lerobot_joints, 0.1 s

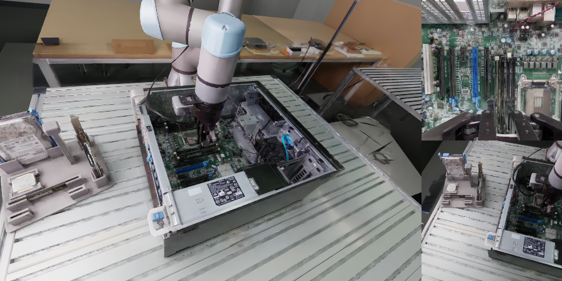R joints 60 -92 130 -129 -90 -120, 409 -79 89, 0 0 -100, -100 0 0, 18. Camera 727 -264 500, -57 38 -73, 39 91 18
{"j1.pos": 60.1, "j2.pos": -91.7, "j3.pos": 130.4, "j4.pos": -129.2, "j5.pos": -90.0, "j6.pos": -119.5, "grip.pos": 20}

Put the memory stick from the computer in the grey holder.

{"j1.pos": 60.1, "j2.pos": -91.1, "j3.pos": 130.7, "j4.pos": -130.1, "j5.pos": -90.0, "j6.pos": -119.6, "grip.pos": 20}
